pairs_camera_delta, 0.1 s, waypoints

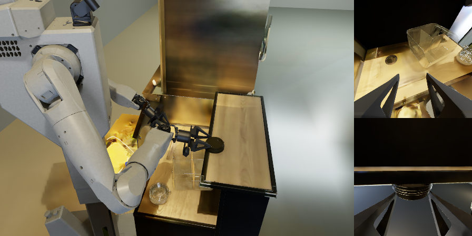R 143 107 1257, 98 19 -1, 12 -56 82, 71. L -69 49 1612, 75 66 -7, -50 49 -71, 60. Camera 1135, 0 -83 -56

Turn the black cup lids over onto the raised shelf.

R: position x=+0 y=-1 z=+1 rotation rx=+0.3 ry=+0.0 rz=-0.3 grip=-1 | L: position x=+0 y=+0 z=+0 rotation rx=+0.1 ry=-0.7 rz=+0.5 grip=-1
